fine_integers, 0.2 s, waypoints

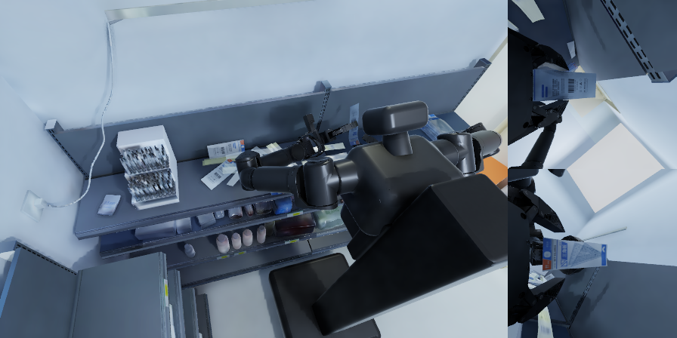R 346 -139 169, 56 71 43, 62 0 -79, 103. L 386 -140 200, 18 -97 15, -60 2 80, 76. Camera -367 512 1027, 59 -14 -80, -23 -97 0
34630,-13935,16881,-11779,974,-10427,10300,38595,-14046,19990,14154,-3276,6676,7559

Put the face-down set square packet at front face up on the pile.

34668,-13114,17008,-11765,930,-10359,6300,38590,-14050,19980,14154,-3279,6670,6165
